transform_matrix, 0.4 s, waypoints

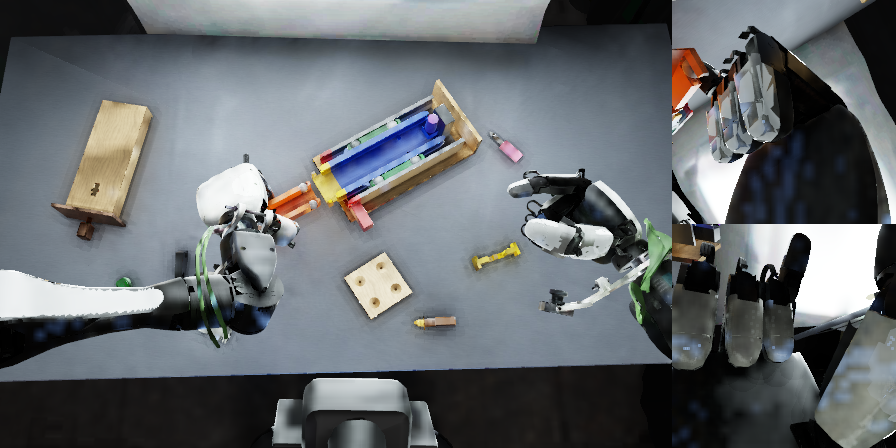R 374 -213 213, 31 75 59, -84 -7 54, 51, tips 38 110 71, 40 35 79, 25 72 4, 39 72 -9, 55 69 -26. L 424 114 52, 37 -66 -65, 86 50 -2, 38, tips 29 -101 70, 31 -39 72, 17 -69 6, 32 -69 -7, 46 -70 -20. Camera 155 8 867, 29 2 -96, 0 -100 -2
right matrix: -0.442 -0.841 0.312 0.374 0.660 -0.069 0.748 -0.213 -0.608 0.536 0.586 0.213; gripper: 0.051; thumb: 0.038 0.110 0.071; index: 0.040 0.035 0.079; middle: 0.025 0.072 0.004; ring: 0.039 0.072 -0.009; little: 0.055 0.069 -0.026
left matrix: -0.343 0.864 0.368 0.424 0.553 0.503 -0.665 0.114 -0.760 -0.025 -0.650 0.052; gripper: 0.038; thumb: 0.029 -0.101 0.070; index: 0.031 -0.039 0.072; middle: 0.017 -0.069 0.006; ring: 0.032 -0.069 -0.007; little: 0.046 -0.070 -0.020

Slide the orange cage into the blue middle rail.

right matrix: -0.442 -0.841 0.313 0.375 0.660 -0.069 0.748 -0.213 -0.608 0.537 0.586 0.213; gripper: 0.058; index: 0.040 0.036 0.078
left matrix: -0.340 0.863 0.374 0.427 0.555 0.505 -0.661 0.113 -0.759 -0.017 -0.650 0.052; gripper: 0.000
